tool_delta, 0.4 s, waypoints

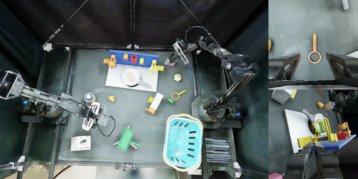R 198 904 452, -80 51 -32, -59 -75 30, 0. L -201 980 128, 25 96 -9, -34 1 -94, 57. Camera 1043, 1 95 30, 100 -1 0

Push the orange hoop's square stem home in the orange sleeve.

R500500500500500500500 L497504507500498501501
